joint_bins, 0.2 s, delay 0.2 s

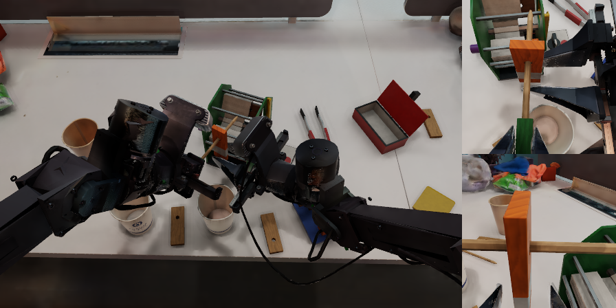R joints 34 108 56 43 -24 -5, 398 54 145, 50 85 -17, 86 -51 0, 31. L joints -32 79 69 -34 -2 0, 341 96 201, 60 -37 -71, -52 -86 1, 11. Camera 8 8 711, 57 5 -82, 4 -100 -4

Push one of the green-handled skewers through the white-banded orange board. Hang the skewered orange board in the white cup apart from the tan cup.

126 124 123 129 126 128 102 129 129 129 127 130 129 0
